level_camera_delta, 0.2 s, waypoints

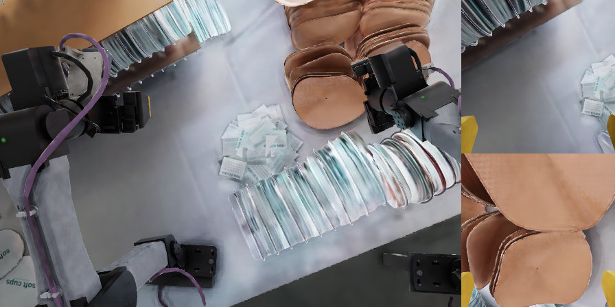R 149 828 310, -21 87 45, 29 50 -82, 93. L -318 615 237, 4 88 47, 100 -1 -7, 93. Camera 932, -17 96 22, 98 17 0

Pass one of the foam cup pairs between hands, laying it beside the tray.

R505510501499502498500
